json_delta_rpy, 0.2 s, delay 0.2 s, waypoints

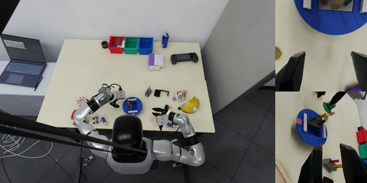R 220 -116 191, 41 82 -40, 68 1 73, 21. L 309 108 105, 7 -32 -95, -99 -16 -2, 56. Camera -110 -47 1058, 47 3 -88, 2 -100 -2

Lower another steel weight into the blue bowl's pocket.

{"right": {"position": {"x": 21.9, "y": -14.0, "z": 19.8}, "rotation": {"roll": -18.9, "pitch": -3.8, "yaw": 1.0}, "grip": 0.24}, "left": {"position": {"x": -0.1, "y": 1.7, "z": -1.8}, "rotation": {"roll": 0.1, "pitch": 0.1, "yaw": 0.0}, "grip": 0.68}}
